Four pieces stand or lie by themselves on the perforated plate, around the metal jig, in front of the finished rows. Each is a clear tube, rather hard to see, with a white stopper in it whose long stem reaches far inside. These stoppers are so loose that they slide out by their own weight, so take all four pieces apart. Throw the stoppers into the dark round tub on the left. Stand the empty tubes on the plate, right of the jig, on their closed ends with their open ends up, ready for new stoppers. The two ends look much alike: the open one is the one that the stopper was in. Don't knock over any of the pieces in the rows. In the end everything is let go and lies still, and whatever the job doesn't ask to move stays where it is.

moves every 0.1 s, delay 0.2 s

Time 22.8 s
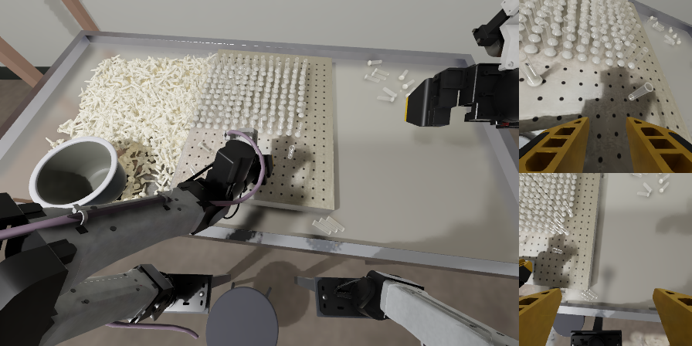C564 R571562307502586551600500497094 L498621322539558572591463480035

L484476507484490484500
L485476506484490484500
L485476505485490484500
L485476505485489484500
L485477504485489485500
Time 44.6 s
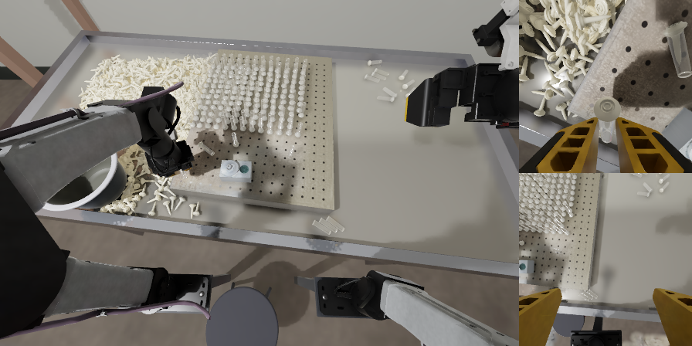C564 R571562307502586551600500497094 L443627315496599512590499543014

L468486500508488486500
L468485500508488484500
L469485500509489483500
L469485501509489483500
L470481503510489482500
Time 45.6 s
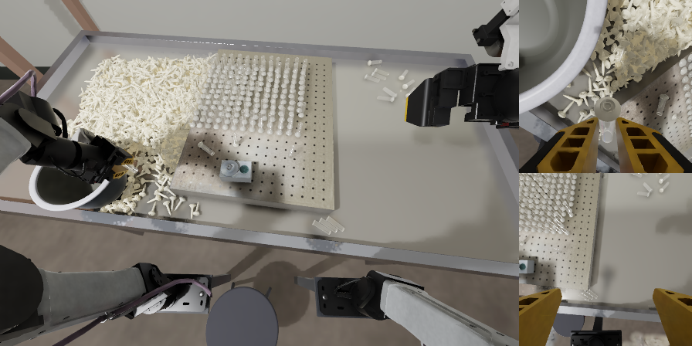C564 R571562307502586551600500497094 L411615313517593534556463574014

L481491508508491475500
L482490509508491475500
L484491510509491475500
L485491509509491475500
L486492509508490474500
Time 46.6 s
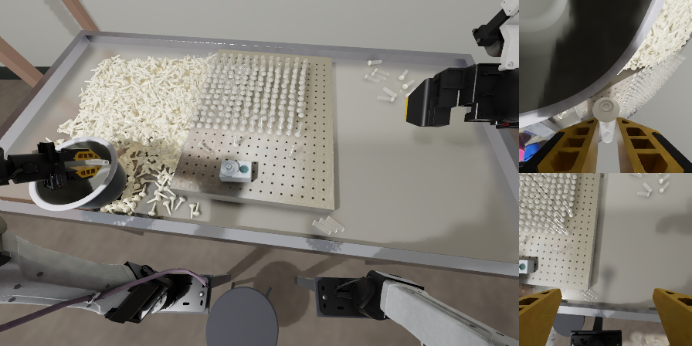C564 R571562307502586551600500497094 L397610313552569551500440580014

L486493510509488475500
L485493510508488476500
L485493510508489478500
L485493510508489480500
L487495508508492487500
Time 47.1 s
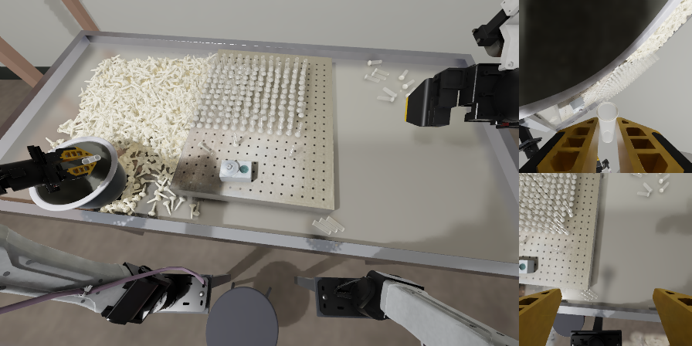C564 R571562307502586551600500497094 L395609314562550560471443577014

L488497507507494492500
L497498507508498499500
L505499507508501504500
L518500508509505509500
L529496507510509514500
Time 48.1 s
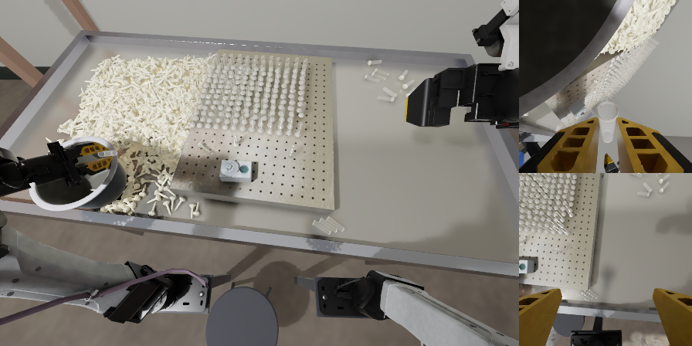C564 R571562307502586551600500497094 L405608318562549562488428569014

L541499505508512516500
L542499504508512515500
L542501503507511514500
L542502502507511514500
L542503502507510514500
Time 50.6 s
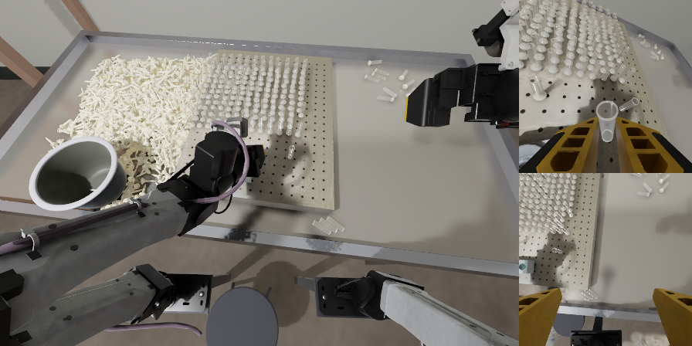C564 R571562307502586551600500497094 L498612323544547576588459474014

L528528499515501520500
L528528500515501519500
L516520503511500515500
L514520504510500514500
L517516505511500510500
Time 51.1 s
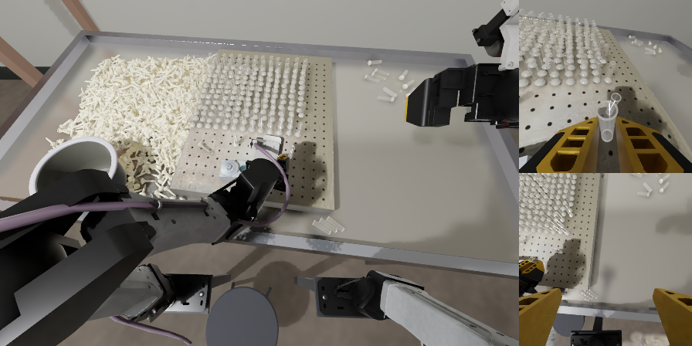C564 R571562307502586551600500497094 L513619321542537583591481463014

L520520503510501510500
L516522502507501511500
L513518503506500510500
L509512504505500507500
L506513504503500506500
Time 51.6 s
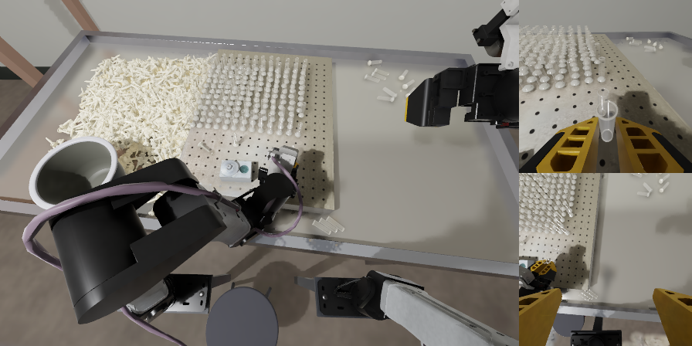C564 R571562307502586551600500497094 L519624321540530587591493460014

L503515504501500505500
L503517503500501504500
L504516503500501504500
L504517503500501504500
L504518503500501504500
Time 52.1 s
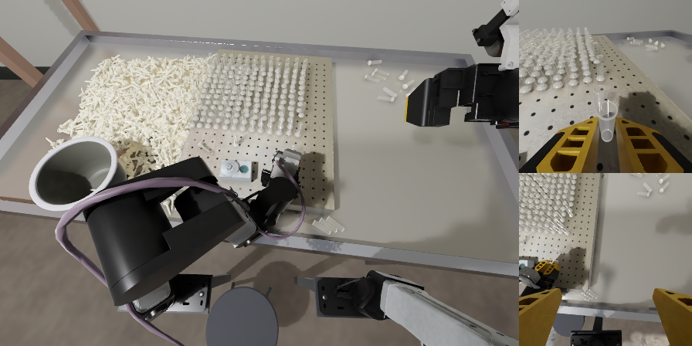C564 R571562307502586551600500497094 L520626321539528588592497460014

L504515503500501504500
L503512502500501504500
L503509503500501503500
L503508503500501503500
L503509502500501503500
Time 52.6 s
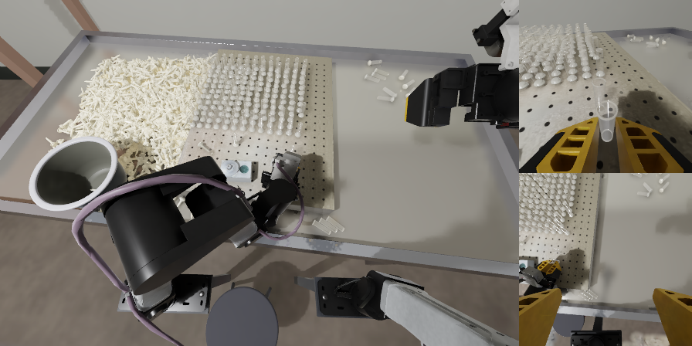C564 R571562307502586551600500497094 L520629321539528588592497460014

L503509502500501503500
L502508502
L502504501
L502501501
hold
hold
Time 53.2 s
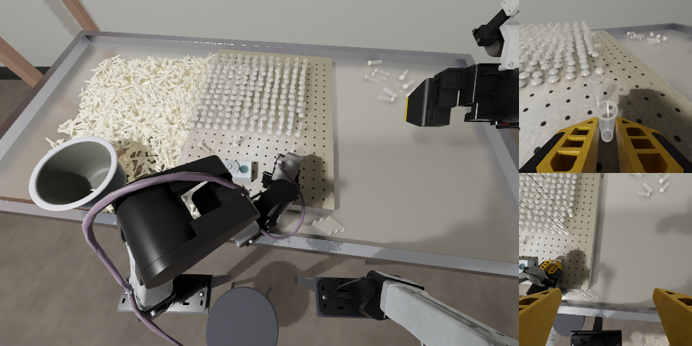C564 R571562307502586551600500497094 L521631322539529588592500460014

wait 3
L500502500
L501505501499500500500
L500504501
L500503500
L499503499
L499503499
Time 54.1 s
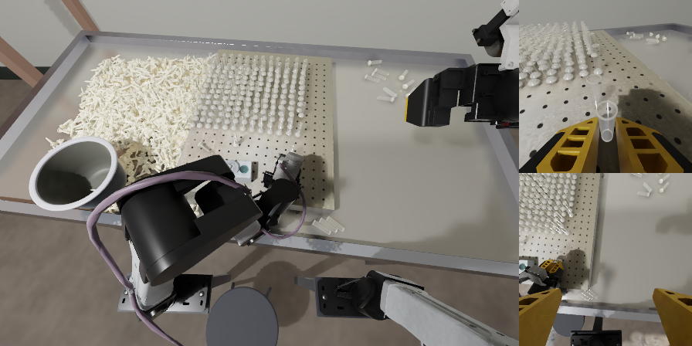C564 R571562307502586551600500497094 L522631322539529588591500459014

L499503499
L499503499
L499503500
L499503500
L499503499
L499503499
L499503499
L499503500
L499503500
L499503499499500501522
L499503499499500501522
L500499500500500500513
L501494501
L501494501
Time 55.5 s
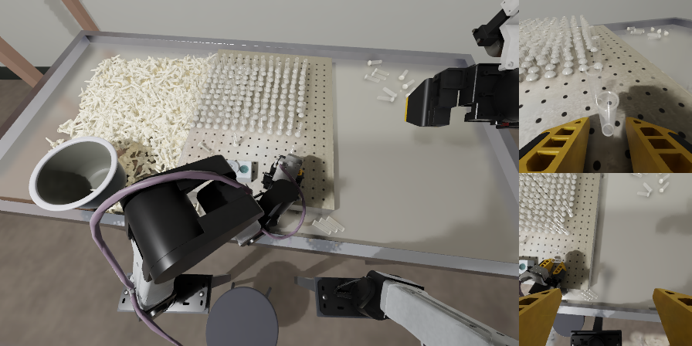C564 R571562307502586551600500497094 L521634322538531587591501459035

L501494501
L498488496
L496482491
L493471485
L493460480502499498500
L484458488495495497500
L474461499488490496500
L470466512485486493500
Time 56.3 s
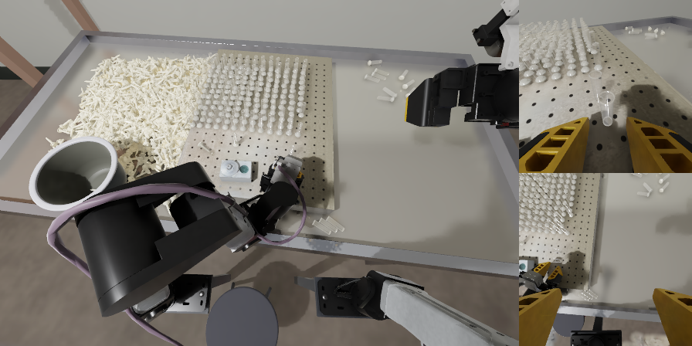C564 R571562307502586551600500497094 L519628317538535585591502458035

L473469522485485490500
L479474526484485488500
L481478525484486489500
L483479524484486488500
L483479524484486489500
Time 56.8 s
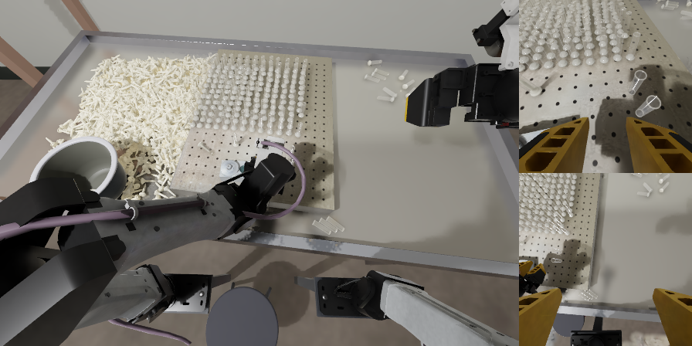C564 R571562307502586551600500497094 L505623320521559578597497476035

L483479523484486489500
L483479522484486489500
L482485520484486490500
L482491519483486491500
L481496517482486492500
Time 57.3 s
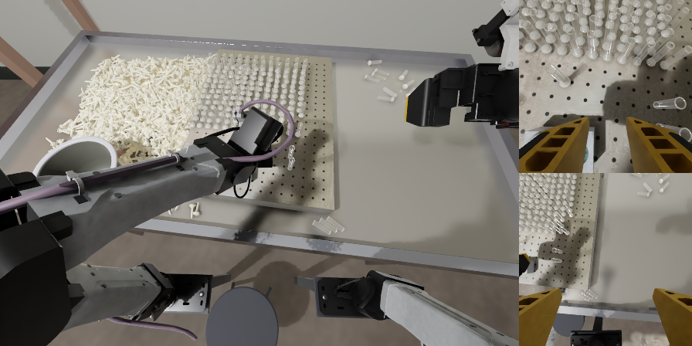C564 R571562307502586551600500497094 L495618328511578562599487499035

L480497516482486492500
L479496515483485492500
L479497514483485492500
L478498513483484492500
L478499512483484491500
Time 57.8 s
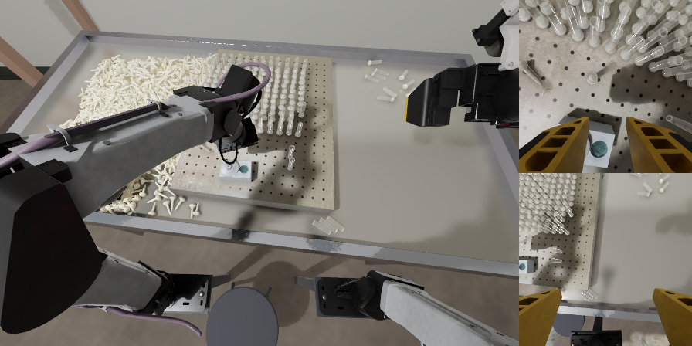C564 R571562307502586551600500497094 L484617333505592540596485524035

L477501511484484491500
L477503511484484491500
L477506509484483492500
L477509509484483492500
L476512508484483491500
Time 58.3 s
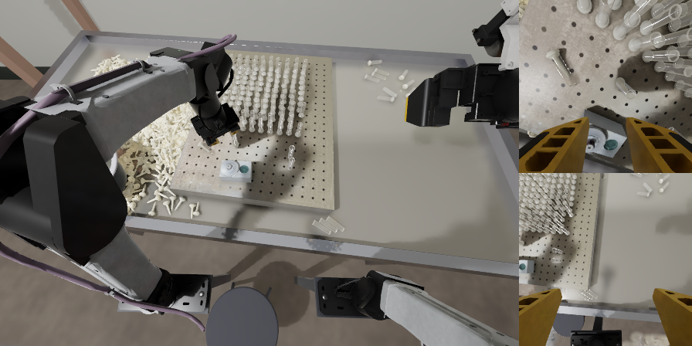C564 R571562307502586551600500497094 L472618336506599516586487549035

L476514507484482491500
L478516505485483492500
L482516504488486493500
L486514503490489494500
L491509502493492496500
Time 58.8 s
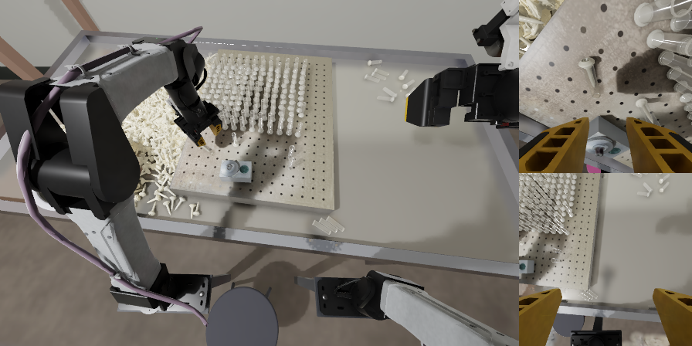C564 R571562307502586551600500497094 L461623338513599495571494570035

L494508502495494497500
L495508501496495497500
L494509500496495497500
L493510500496495498500
L494510500496496498500
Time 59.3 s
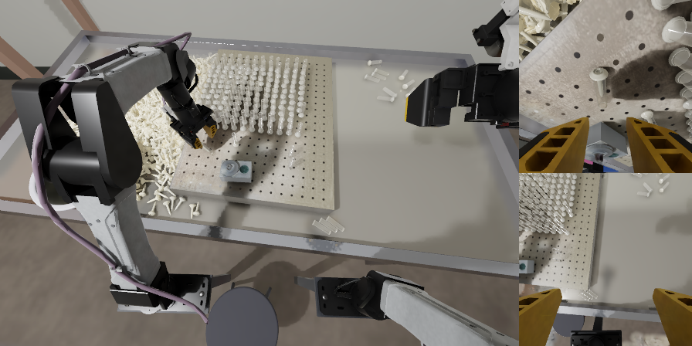C564 R571562307502586551600500497094 L457627339518598489564497576035

L495510500496496499500
L495510500496496499500
L495507500497497499500
L496504500498498499500
L497502501
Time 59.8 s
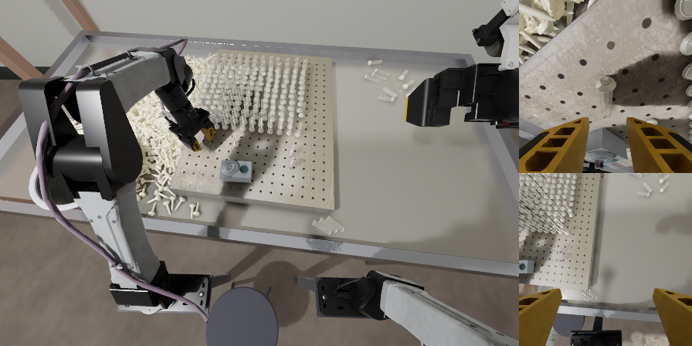C564 R571562307502586551600500497094 L456630338520597486561499579035

L498502501
L498502501
L498502500
L498502500
L499502500
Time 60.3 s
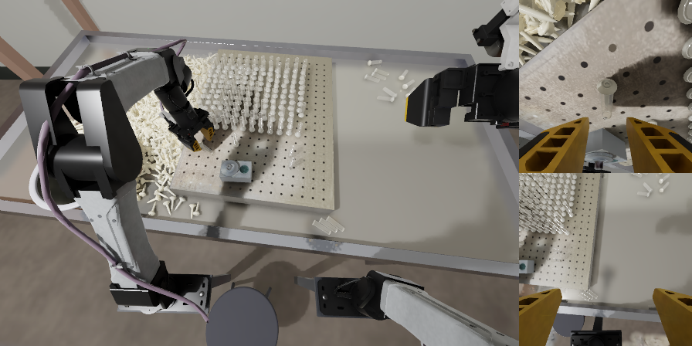C564 R571562307502586551600500497094 L455630338521597486560499580035

hold
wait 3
L500506499
L501511499
L501513497
L500516494
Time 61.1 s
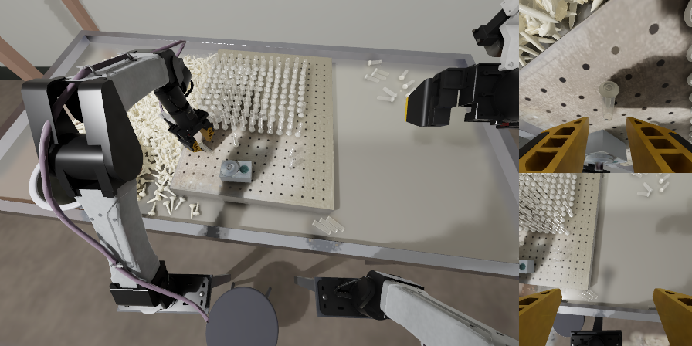C564 R571562307502586551600500497094 L455631339521597485560499580035

L500516493
L500514493
L501514494
L500514495
L501512495
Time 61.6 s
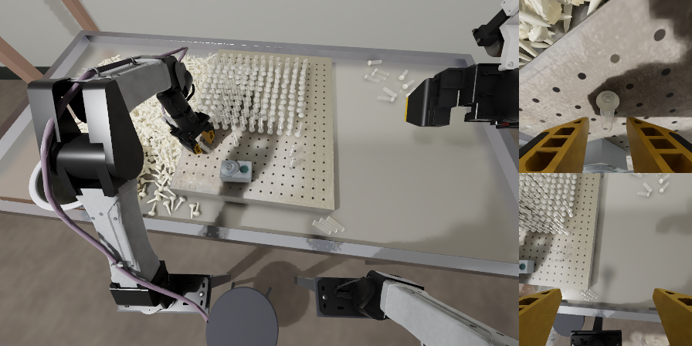C564 R571562307502586551600500497094 L455635339521597486560499580035

L501509495
L501506497
L501505497
L501504498
L501503499
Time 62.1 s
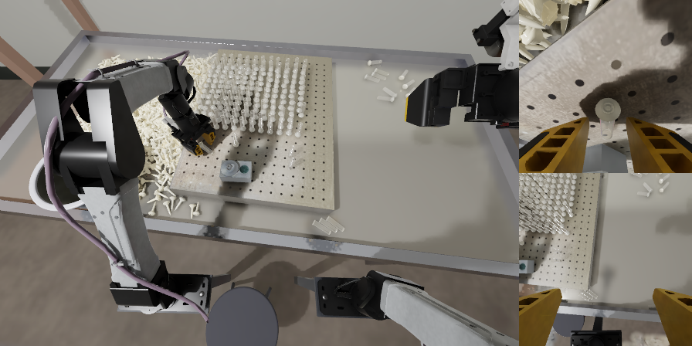C564 R571562307502586551600500497094 L455637339521596485560499580035

L501502499
L501502499
L501502499
L501502498
L501502498
L501502498
L500502498
L500501498
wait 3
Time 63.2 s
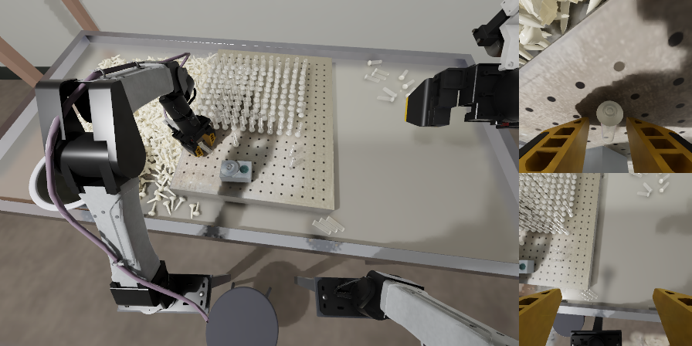C564 R571562307502586551600500497094 L455637338521596484560500580035

L500500499500500500473
L500500500500500500473
L500500500500500500488
hold
hold
hold
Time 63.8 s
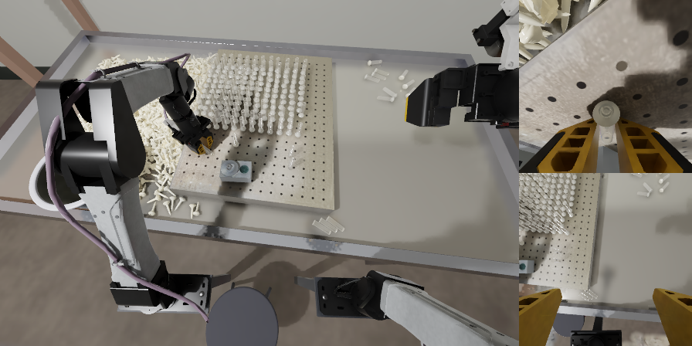C564 R571562307502586551600500497094 L455638338521596484560500580013

L498493501504500505505
L496487501508500510500
L494480503512499516500
L493475504515499521500
L493468505517499524500
L492462506518498525500
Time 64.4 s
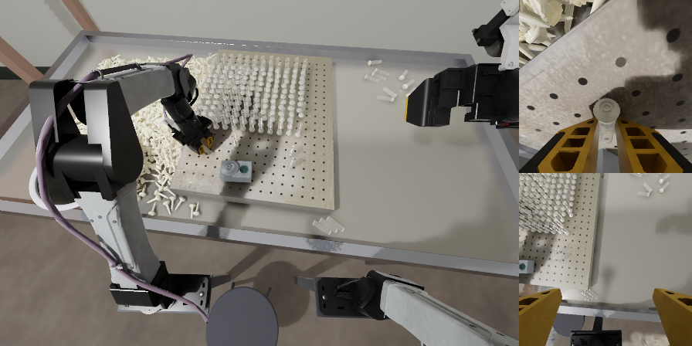C564 R571562307502586551600500497094 L455637338515598490560499580013

L491468506514498519500
L491476505510498512500
L490484503506498507500
L493486502505498505500
L495485503505499503500
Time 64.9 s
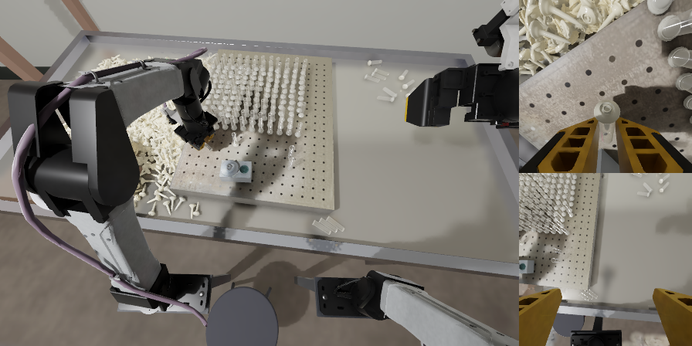C564 R571562307502586551600500497094 L455631339494600503560501580013

L496485503505499503500
L498486503505500502500
L499491503503500501500
L500497501
hold
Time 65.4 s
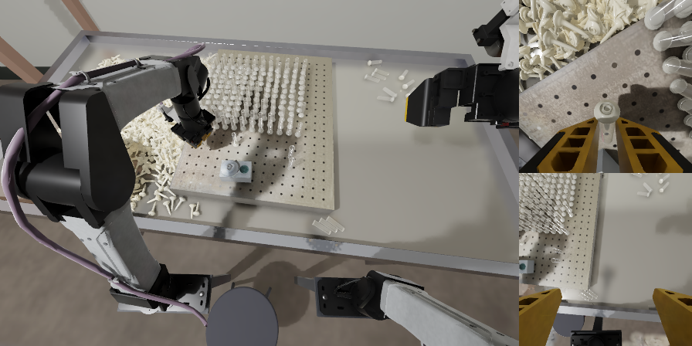C564 R571562307502586551600500497094 L453628339491599507559500581013

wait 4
L487497496502497499500
L474492492504494497500
L472490491505494497500
L465486492507493495500
L465487490507494494500
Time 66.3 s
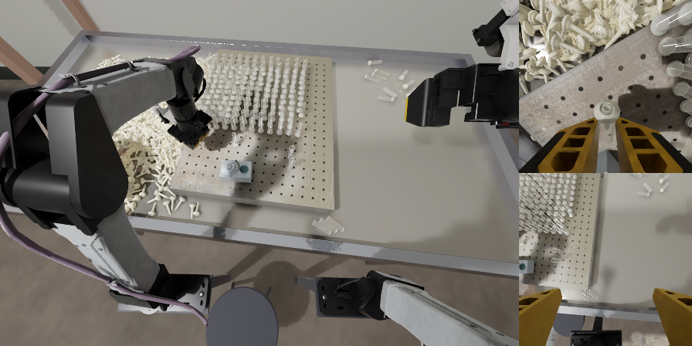C564 R571562307502586551600500497094 L450627338491599509556498583013

L461488486507494494500
L461488487507494493500
L462488486508494493500
L463488487508494492500
L464489486509495491500
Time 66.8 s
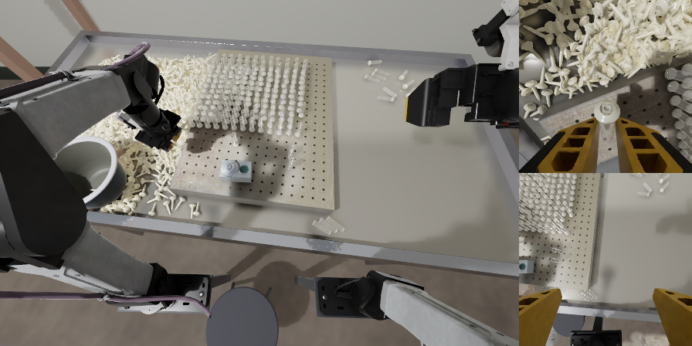C564 R571562307502586551600500497094 L433621334494598519544485588013

L465489487509495490500
L466489485510495488500
L467489486511495487500
L468488487512495484500
L470488487512495482500
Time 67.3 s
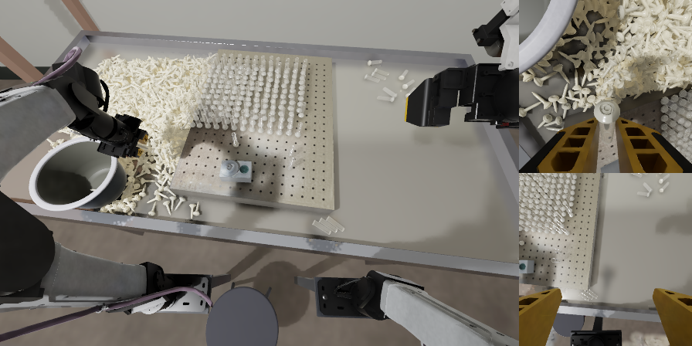C564 R571562307502586551600500497094 L416617327500595530529471591013

L474489489513496479500
L478489490513496477500
L484489493514497475500
L485489498515497475500
L488491502515498474500
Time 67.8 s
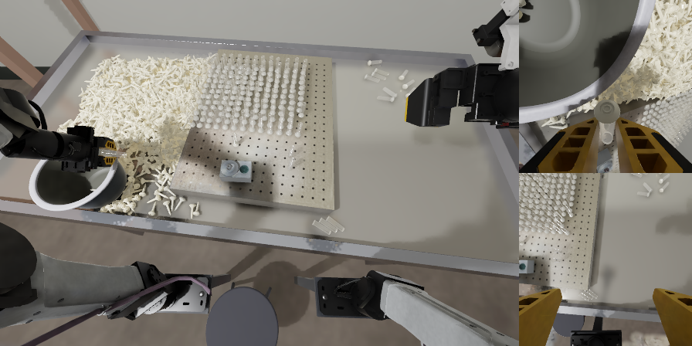C564 R571562307502586551600500497094 L401613320515589543508456589013

L490491503515498473500
L491490504515497473500
L491489505516496474500
L491489505516496474500
L491489504516496474500
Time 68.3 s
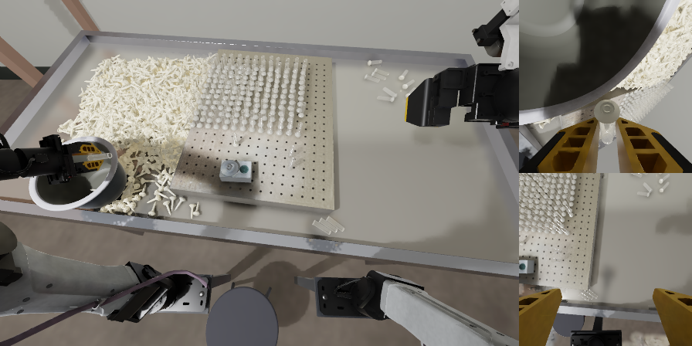C564 R571562307502586551600500497094 L396611317536575555484447583013

L491489504516495474500
L490489505516495476500
L489488505516494478500
L488489506515494481500
L489491506513495487500
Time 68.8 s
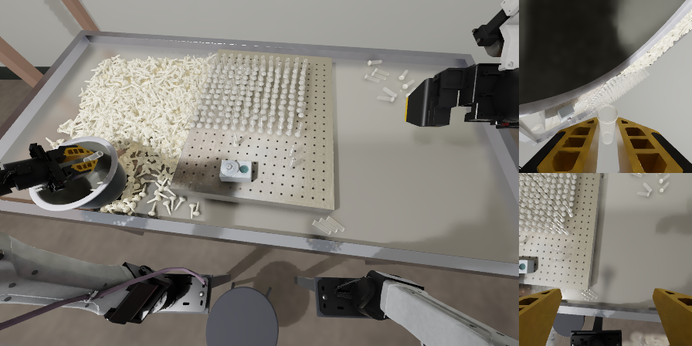C564 R571562307502586551600500497094 L394610315553554566460447575013

L490493506510497493500
L500494506509500500500
L507495506509502505500
L520496505510505511500
L532492504511508515500
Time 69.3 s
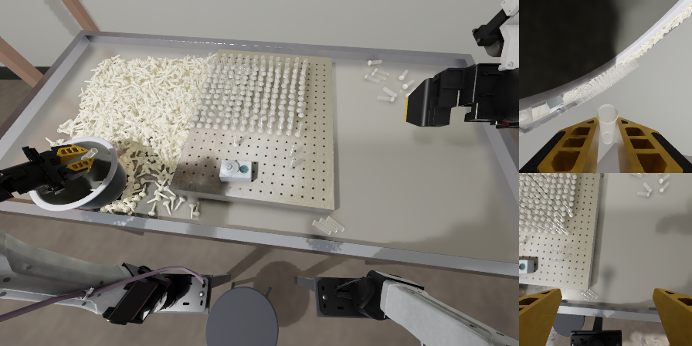C564 R571562307502586551600500497094 L393608316556543571453446570013

L538490504511510518500
L539493504510510519500
L540498502509510518500
L542500501508510516500
L543501500507510516500
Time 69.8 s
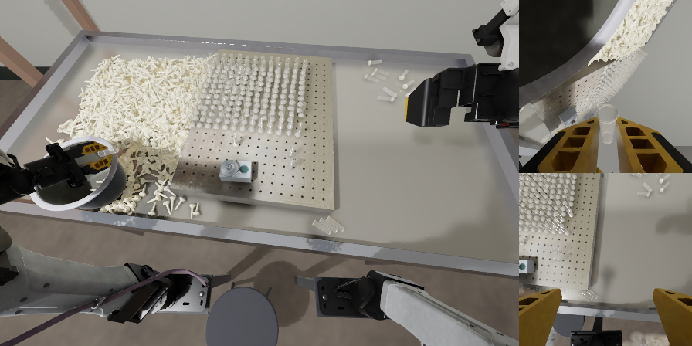C564 R571562307502586551600500497094 L406607318552548570479427565013

L543501500507511516500
L543501500507510516500
L542503500508510516500
L541504499507510515500
L541505499507510515500
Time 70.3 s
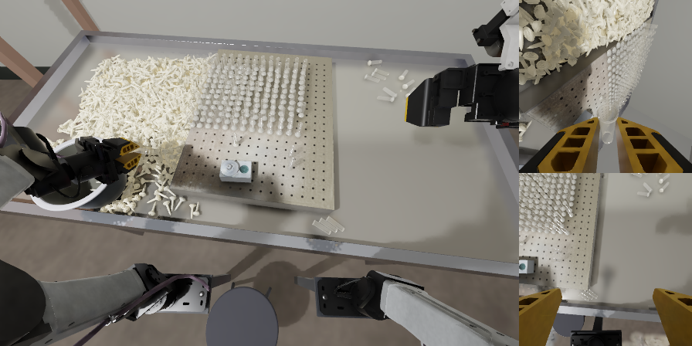C564 R571562307502586551600500497094 L424607320550553569513418555013

L540506499507509516500
L540507499507509516500
L539508498508508516500
L537509498508508516500
L537510498508507516500
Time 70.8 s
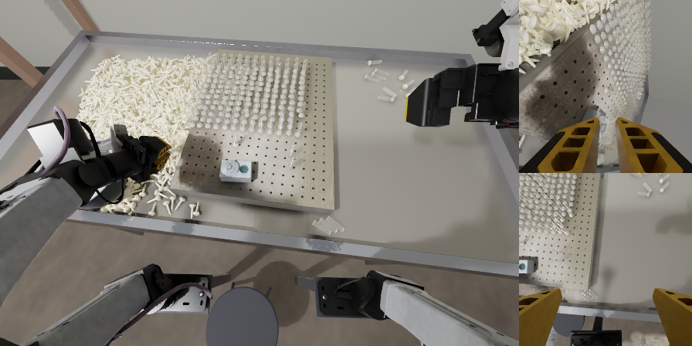C564 R571562307502586551600500497094 L443608320548555568542417538013

L536509499509507516500
L535510498510506516500
L534511498510506517500
L533511498510505517500
L532511499511505518500
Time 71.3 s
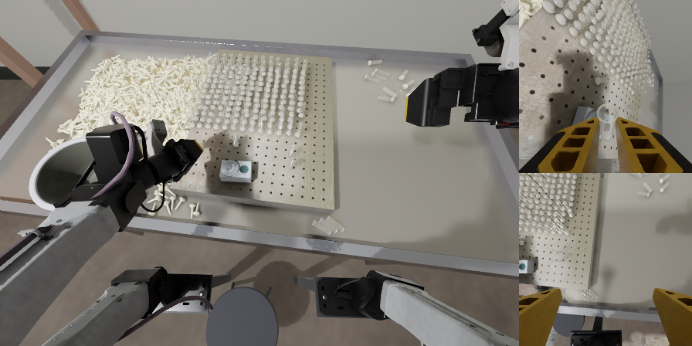C564 R571562307502586551600500497094 L462609320547554570564424516013

L531512499513505519500
L531513499513505519500
L530518498512504520500
L529521498512504521500
L528522497513503521500
